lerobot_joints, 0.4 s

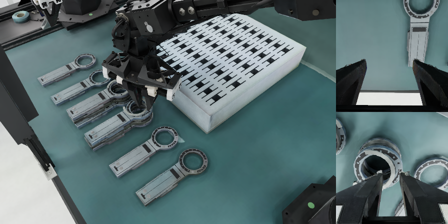R joints 14 22 5 -1 63 78, -99 -39 60, 1 0 -100, 43 -90 0, 16. L joints -39 -19 40 1 69 -130, -154 275 135, 0 1 -100, 0 -100 -1, 49. Camera -301 -386 510, 39 51 -77, 79 -62 -1
{"right_j1.pos": 13.7, "right_j2.pos": 22.1, "right_j3.pos": 4.7, "right_j4.pos": -1.3, "right_j5.pos": 63.3, "right_j6.pos": 78.3, "right_grip.pos": 25, "left_j1.pos": -39.1, "left_j2.pos": -18.6, "left_j3.pos": 39.6, "left_j4.pos": 0.5, "left_j5.pos": 68.8, "left_j6.pos": -129.5, "left_grip.pos": 75}

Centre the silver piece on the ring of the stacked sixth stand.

{"right_j1.pos": 13.7, "right_j2.pos": 22.9, "right_j3.pos": 5.5, "right_j4.pos": -1.3, "right_j5.pos": 61.8, "right_j6.pos": 78.4, "right_grip.pos": 22, "left_j1.pos": -39.1, "left_j2.pos": -18.6, "left_j3.pos": 39.6, "left_j4.pos": 0.5, "left_j5.pos": 68.8, "left_j6.pos": -129.5, "left_grip.pos": 76}
